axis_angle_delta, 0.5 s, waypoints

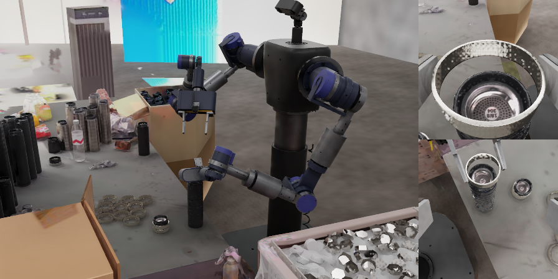R 392 -2 369, 26 56 -79, 91 -42 1, 83. L 432 107 234, -7 -92 -37, -100 8 -1, 68. Camera 939 1675 974, -32 -88 -34, -94 34 0

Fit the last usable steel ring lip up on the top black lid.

right gripper: 8.4
left position: -0.1 0.3 -0.6; rotation: -0.88 0.18 -0.44 0.5; gripper: 6.2
